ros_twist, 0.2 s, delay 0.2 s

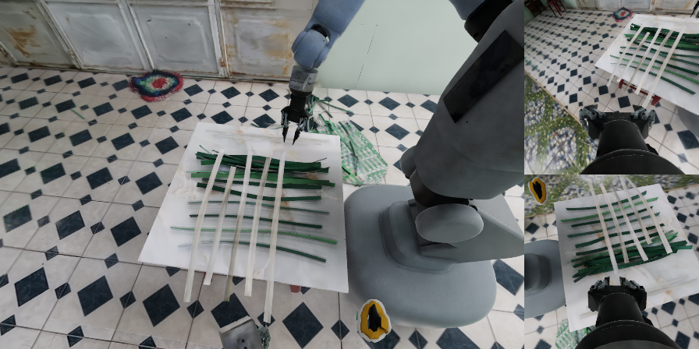R 432 -165 88, 10 28 -96, 96 -27 2, 30. L 532 434 152, 39 -28 -87, -82 -53 -20, 103. Camera 448 457 722, 7 -59 -80, -99 -13 0

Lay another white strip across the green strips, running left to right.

right_twist: {linear: {x: -0.120, y: -0.086, z: -0.037}, angular: {x: 0.06, y: -0.02, z: -1.12}}
right_gripper: {position: 0.030}
left_twist: {linear: {x: 0.000, y: 0.000, z: 0.000}, angular: {x: 0.00, y: 0.00, z: 0.00}}
left_gripper: {position: 0.103}
